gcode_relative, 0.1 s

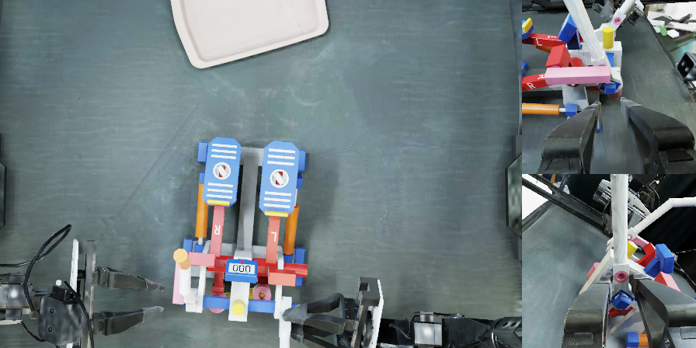R -165 -44 112, 7 100 0, 83 -6 55, 15. L -135 134 104, -6 -94 -33, -100 7 1, 19. Camera 3 6 871, 3 -2 -100, 0 -100 2

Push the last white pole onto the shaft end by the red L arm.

T1 G91 G1 X1.3 Y-0.4 Z0.3 A0.0 B3.2 C0.1 S0.0
T2 G91 G1 X2.6 Y7.8 Z11.6 A-0.7 B-0.1 C0.4 S21.4
